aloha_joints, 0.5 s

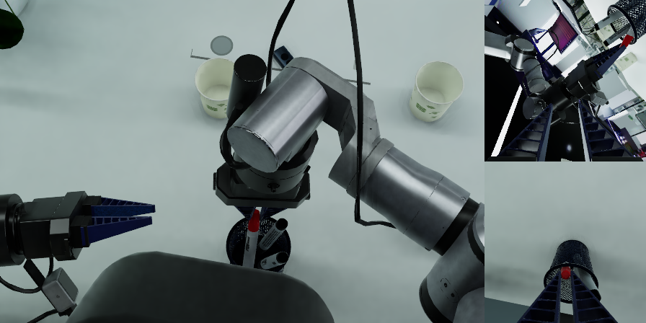R joints -71 -27 59 -79 -72 88 -37, 357 -21 120, -6 10 -99, 16 -98 -11, 15. L joints 4 35 -2 -96 -49 -72 139, 293 107 247, 21 -98 2, 61 12 -79, 38. Camera 52 -55 1140, 35 6 -94, 17 -99 0
[0.065, 0.618, -0.038, -1.683, -0.859, -1.264, 2.430, 0.37, -1.241, -0.475, 1.029, -1.388, -1.262, 1.541, -0.643, 0.15]

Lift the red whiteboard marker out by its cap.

[0.065, 0.618, -0.038, -1.683, -0.859, -1.264, 2.430, 0.37, -1.330, -0.480, 0.978, -1.334, -1.323, 1.609, -0.674, 0.04]
